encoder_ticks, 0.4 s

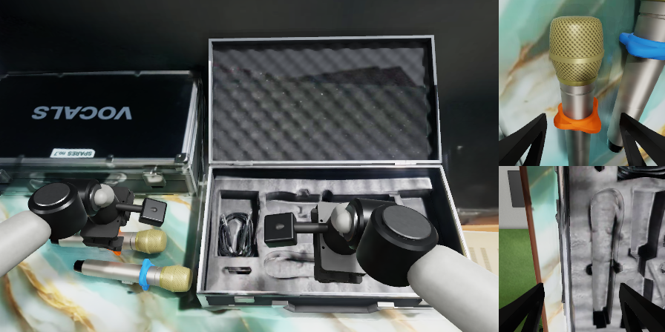R joints -59 62 -59 -118 5 41 -68, 427 -162 183, 0 17 -99, 100 2 1, 63. L joints -51 40 -57 -85 -18 31 -73, 506 220 74, -1 1 -100, -100 -1 1, 63. Camera 191 -84 785, 56 7 -83, 6 -100 -4
1374,2758,1371,703,2101,2514,1273,63,1470,2504,1397,1076,1845,2403,1216,63

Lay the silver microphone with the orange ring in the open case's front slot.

1374,2758,1371,703,2101,2514,1273,64,1519,2448,1415,1157,1808,2366,1251,63
